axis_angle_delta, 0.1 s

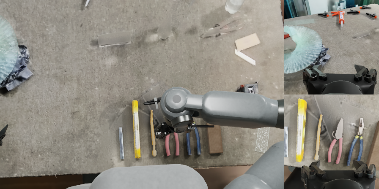R 229 -149 126, -17 -3 -99, 17 -99 0, 88. L 298 442 215, 74 -32 -59, -40 -92 0, 89. Camera 112 -31 1311, 22 -1 -97, -6 -100 0

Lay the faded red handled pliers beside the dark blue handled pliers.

done
